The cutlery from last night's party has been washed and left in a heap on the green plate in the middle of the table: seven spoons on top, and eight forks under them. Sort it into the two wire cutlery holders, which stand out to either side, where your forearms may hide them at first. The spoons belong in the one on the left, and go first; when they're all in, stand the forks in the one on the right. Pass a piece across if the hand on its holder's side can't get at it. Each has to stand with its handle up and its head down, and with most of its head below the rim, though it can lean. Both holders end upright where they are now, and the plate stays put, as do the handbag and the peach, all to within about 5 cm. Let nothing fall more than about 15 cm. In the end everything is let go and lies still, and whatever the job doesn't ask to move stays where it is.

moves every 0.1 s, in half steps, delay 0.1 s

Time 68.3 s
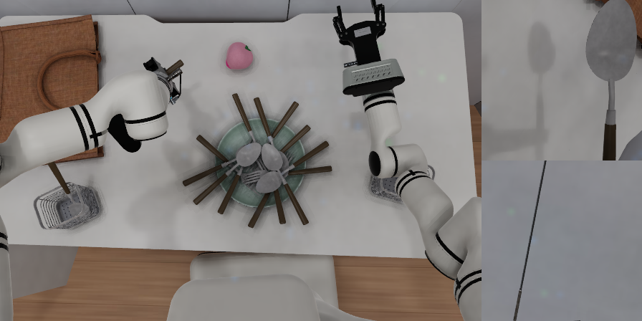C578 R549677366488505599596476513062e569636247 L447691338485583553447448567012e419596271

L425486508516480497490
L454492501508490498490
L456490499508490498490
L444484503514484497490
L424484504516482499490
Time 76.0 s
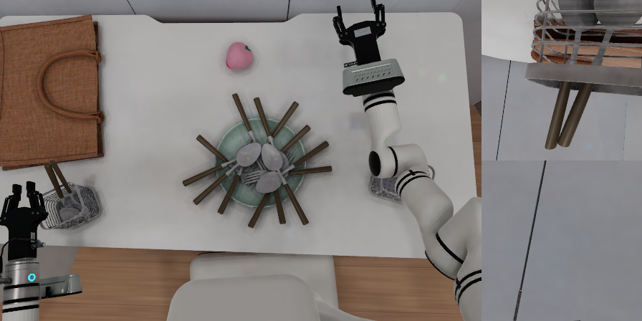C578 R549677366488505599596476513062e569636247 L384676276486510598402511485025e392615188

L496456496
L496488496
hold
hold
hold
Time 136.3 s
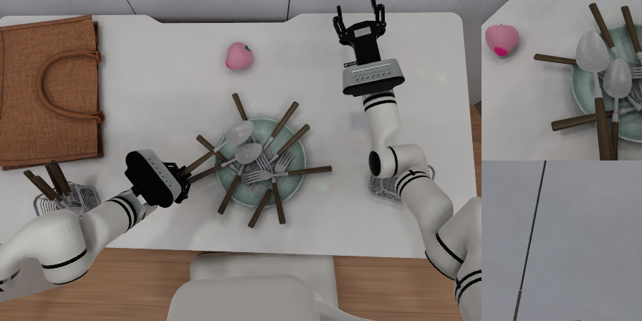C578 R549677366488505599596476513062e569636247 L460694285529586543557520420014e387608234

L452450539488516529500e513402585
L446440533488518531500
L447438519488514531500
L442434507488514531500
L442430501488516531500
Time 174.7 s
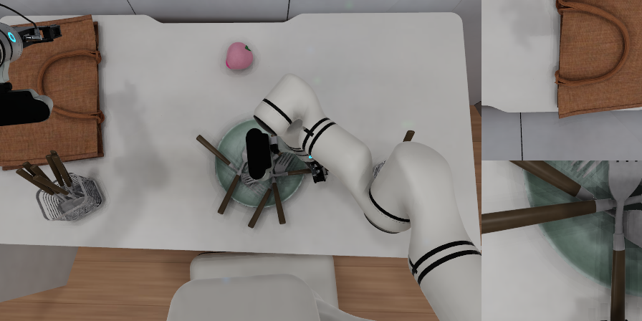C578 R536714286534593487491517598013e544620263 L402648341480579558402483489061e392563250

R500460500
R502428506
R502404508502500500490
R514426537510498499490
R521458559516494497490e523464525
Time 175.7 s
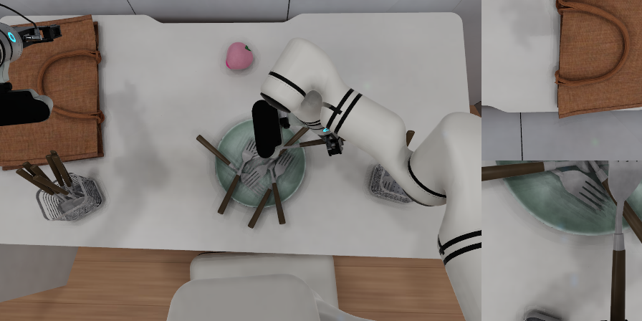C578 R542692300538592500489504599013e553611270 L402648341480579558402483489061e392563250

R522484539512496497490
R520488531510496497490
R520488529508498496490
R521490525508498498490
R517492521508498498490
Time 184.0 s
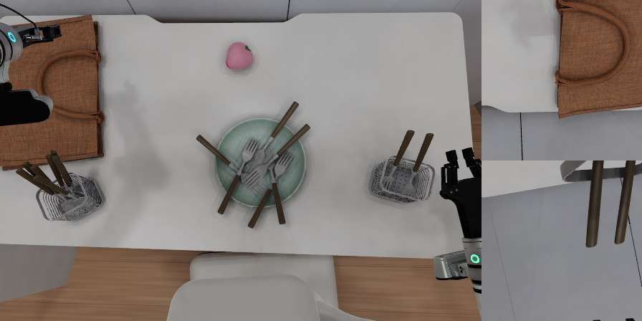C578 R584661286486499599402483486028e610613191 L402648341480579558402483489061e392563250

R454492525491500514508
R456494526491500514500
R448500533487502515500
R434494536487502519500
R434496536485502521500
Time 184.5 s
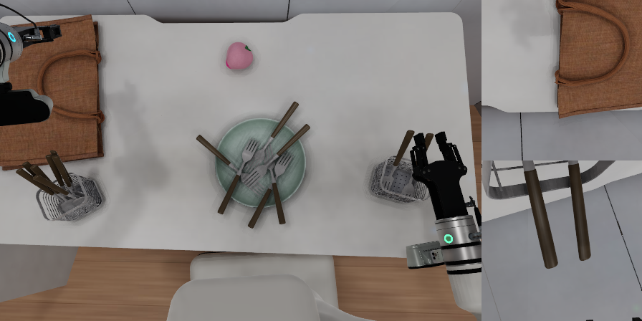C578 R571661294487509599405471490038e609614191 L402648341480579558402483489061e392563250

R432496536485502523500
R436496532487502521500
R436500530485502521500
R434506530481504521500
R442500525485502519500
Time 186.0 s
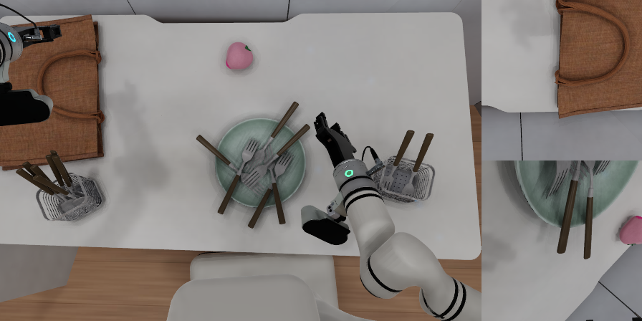C578 R533683305489561579428441536038e588639215 L402648341480579558402483489061e392563250

R488524491486508503500
R493532488482510503500
R489530489484510503500
R490522493488508501500
R492518494490506501500e492498532
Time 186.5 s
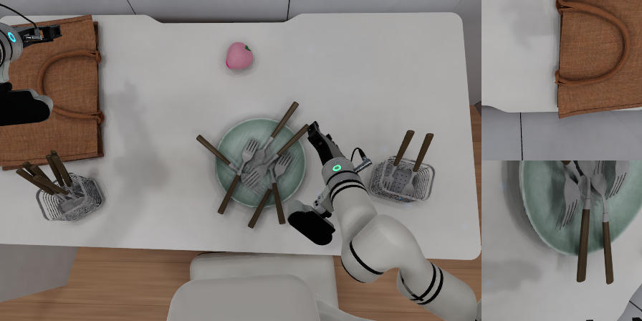C578 R531690303493572570433445550038e581642220 L402648341480579558402483489061e392563250

R496514494492506502500e502494534
R500512496492502498500
R500512494492504498500
R500510496494506500500
R496512494492504502500e499496522
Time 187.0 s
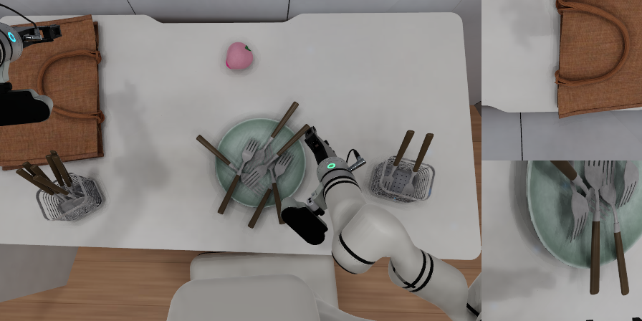C578 R530694301496577564435450557038e579642225 L402648341480579558402483489061e392563250

R498508496e505494522
R504500504
hold
hold
hold
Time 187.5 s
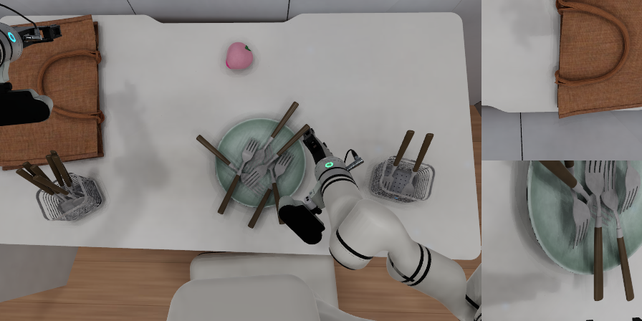C578 R530695300497579562436451559038e578642228 L402648341480579558402483489061e392563250

R491524510
R483548521
R475560525
R474560527e482496531
R481538517e492492534
R491526518
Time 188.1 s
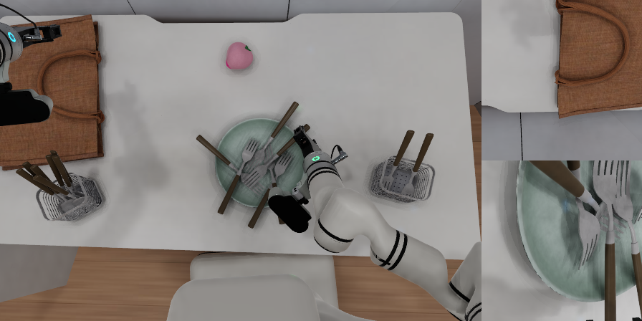C578 R525707305497579561437451560038e575642232 L402648341480579558402483489061e392563250

R497528522
R497528522
R495522520e496490528
R495512510502500500461e501490524
R502502506502498498461
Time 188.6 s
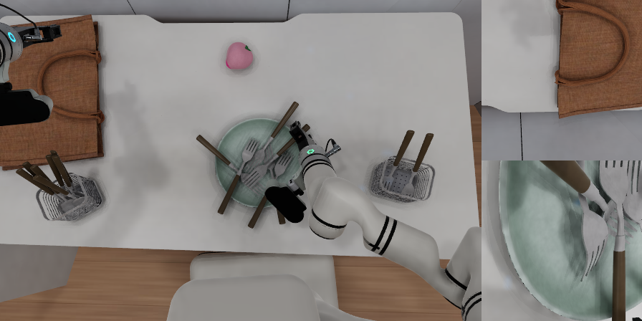C578 R524714310497579562437451560032e574640236 L402648341480579558402483489061e392563250

R500500502500500500475
R500500502500500500488
R500500500500500500488
R500500500500500500488
R498486500
R498474500
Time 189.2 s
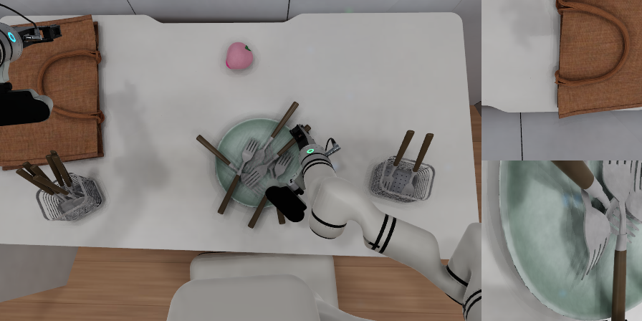C578 R525714310497579562436451559012e574639238 L402648341480579558402483489061e392563250

R498456502
R502446502
R500436504e516478533
R500430502e514474539
R500454504
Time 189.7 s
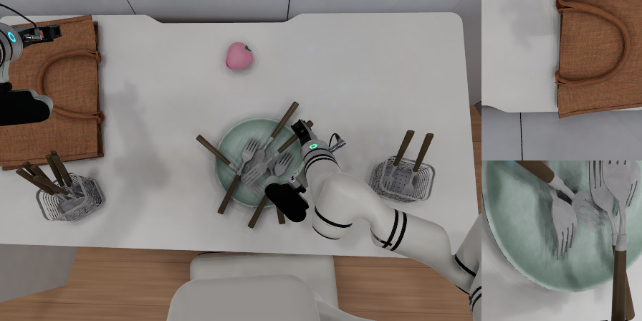C578 R525701310497579561437451560012e576637241 L402648341480579558402483489061e392563250

R500486504
hold
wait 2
R510480503510496499508
R518460503522492497500
R526446500530490496500
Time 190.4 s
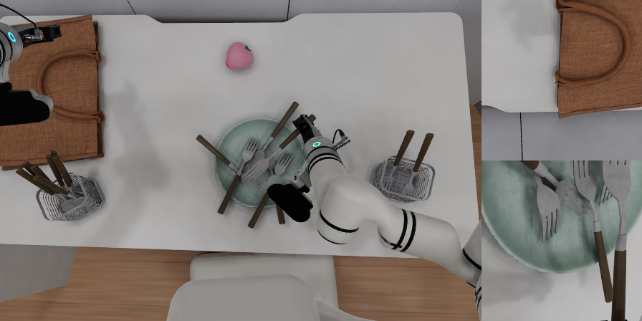C578 R526695311496575566435448555013e580635243 L402648341480579558402483489061e392563250

R532440498532488494500
R538436498534488494500
R540434498534486494500
R542434494532486494500
R547430493534486494500
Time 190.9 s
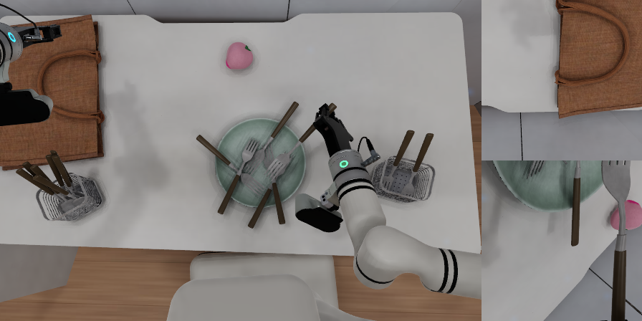C578 R534677312490550586427438528013e594632233 L402648341480579558402483489061e392563250

R549426489535486492500
R553424485533486490500
R555418481531484490500e565438424
R557416477531484486500e561428415
R564416472531486486500
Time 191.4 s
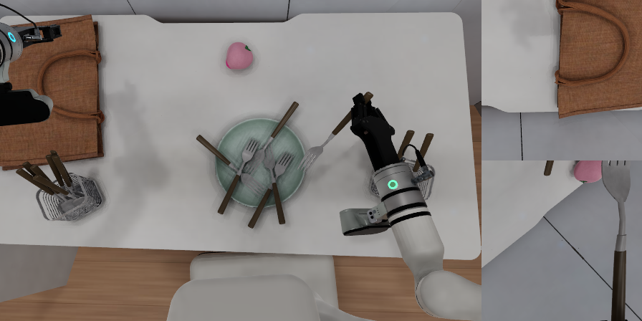C578 R545655309479521596422438497013e610618218 L402648341480579558402483489061e392563250

R564416470529484484500
R568420464527484478500
R570424460527484476500e529388456
R573436456524484473500e516392461
R579448454522484469500
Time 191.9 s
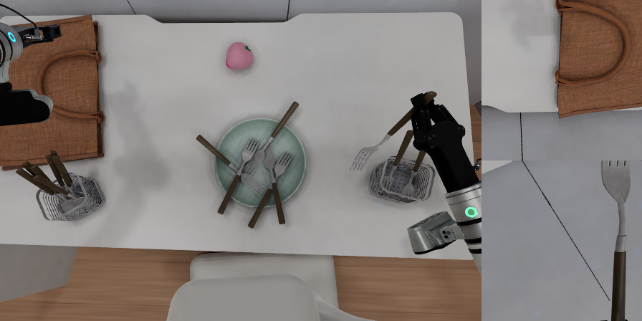C578 R561632300466498594417453469013e620594206 L402648341480579558402483489061e392563250

R573472456520484469500
R566492460516486471500
R544502472509492482500
R525530485505496488500
R515558489502496492500
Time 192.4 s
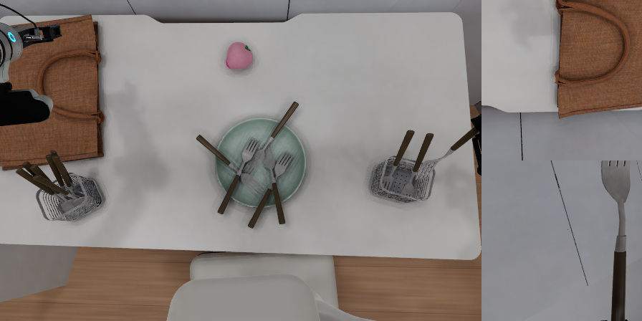C578 R576627291454494589414477454013e621581204 L402648341480579558402483489061e392563250

R510554493
R502554496e493560488
R496564498e489572487
R500574500
R498548502
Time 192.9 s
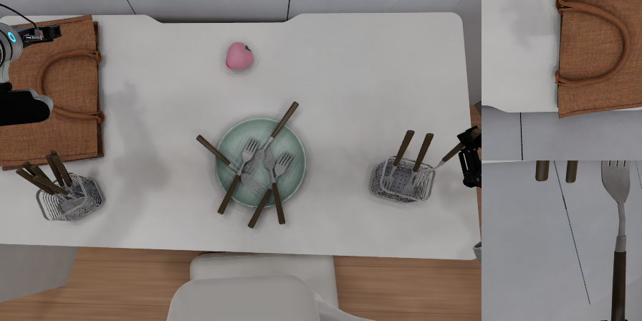C578 R578643289453495588414480453013e620595202 L402648341480579558402483489061e392563250

R494546498
R494560494
R492570494
R492568494
R491570489
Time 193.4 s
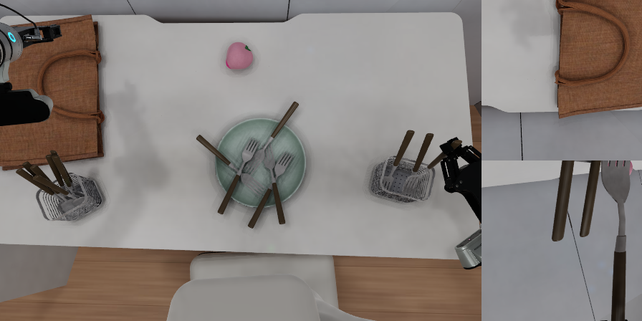C578 R578658289453495588414480453013e615609204 L402648341480579558402483489061e392563250

R490544493
R490534497
R496538498e466548500
R492544496e462550502
R498536498
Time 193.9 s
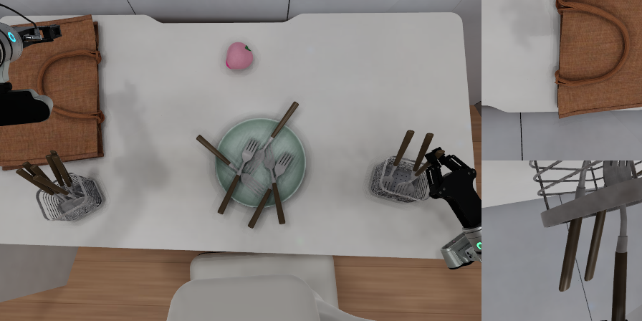C578 R577670287453495588414479453013e608622205 L402648341480579558402483489061e392563250

R494520498500500500514
R494506500500498500514
R494500500500498502510
R494500498
R494502498
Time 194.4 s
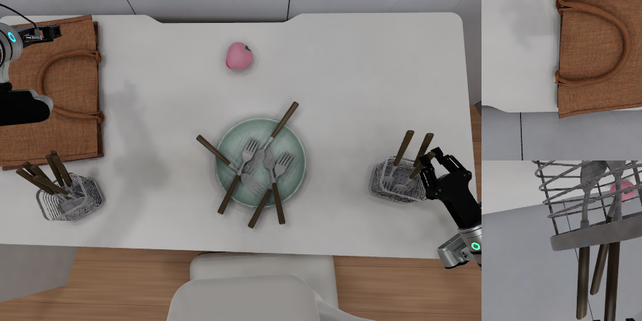C578 R577673287453495588414480453026e605626206 L402648341480579558402483489061e392563250

R496502498
hold
R498474500
R498448500
R506430498
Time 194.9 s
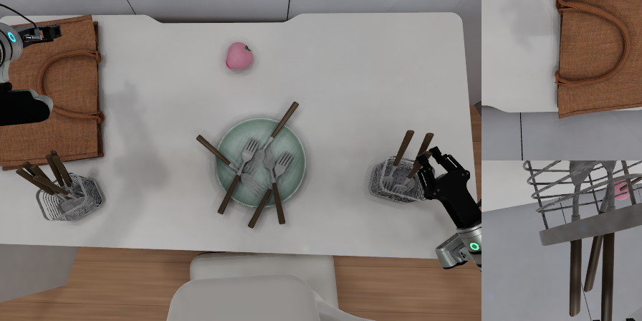C578 R576670287453494588415479452026e607623205 L402648341480579558402483489061e392563250

R508424500
R508452500
R506484500
R504500500
R504500500
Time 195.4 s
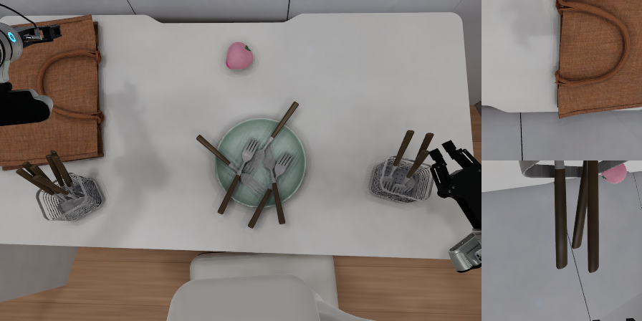C578 R576659287452494588415479452026e614612201 L402648341480579558402483489061e392563250

R506500500
R504500500
R504500502
hold
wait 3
R504476526501506490513
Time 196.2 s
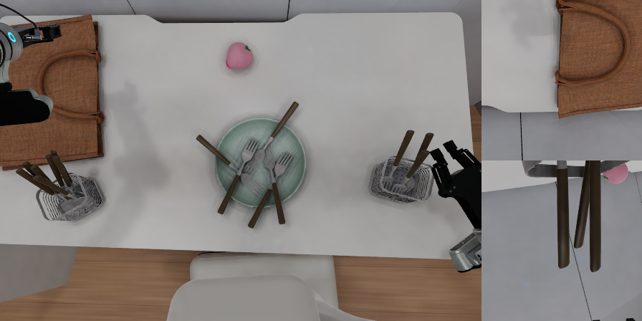C578 R576659287453494588414479453026e614610201 L402648341480579558402483489061e392563250

R507454550501512478513
R499438558502514474508
R493440554502514470500
R480452539500512468500
R470466526498512468500
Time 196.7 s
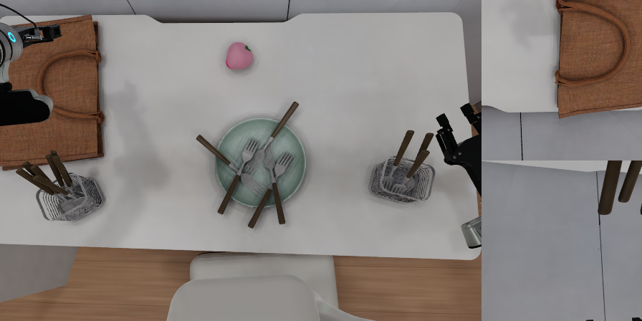C578 R577647300464503593407502464038e618600199 L402648341480579558402483489061e392563250

R455486513496508470500
R448498505496504470500
R438514496494498470500
R432524492494496472500
R454516495495498486500
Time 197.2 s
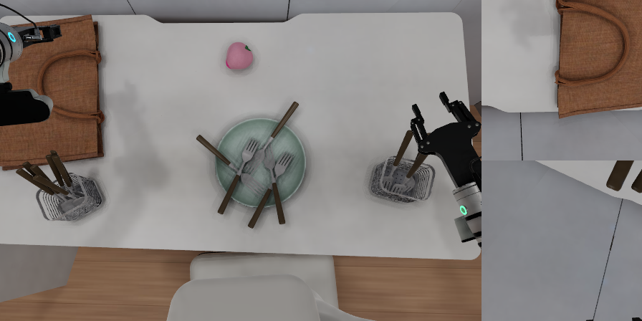C578 R566648303471517594412534467038e615602191 L402648341480579558402483489061e392563250

R456518495494494492500e484532493
R448532495495490480500e484536501
R448528493495490486500
R444526493495488488500
R440534495495484480500
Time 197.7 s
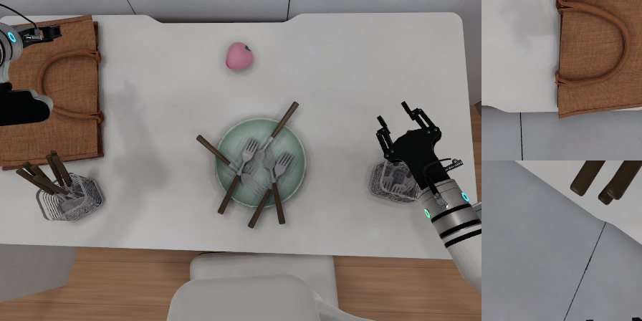C578 R554655301469527591422547459038e610611189 L402648341480579558402483489061e392563250

R448526495495488486500
R450526495495486484500
R442534495495480480500
R452524497497484486500
R452526495499482484500
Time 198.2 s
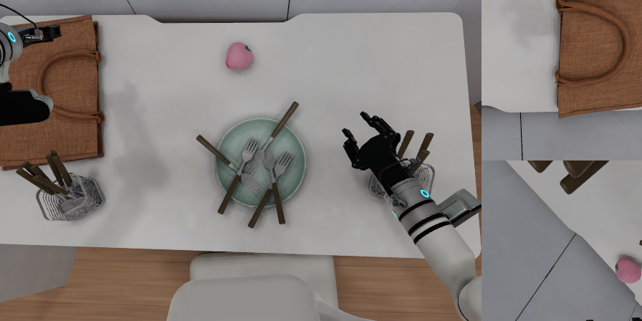C578 R541664299462538584439558446038e613614203 L402648341480579558402483489061e392563250

R442534491497478478500
R454522495497484486500
R452518495499482488500
R443530489499476480500
R458520494499484486500
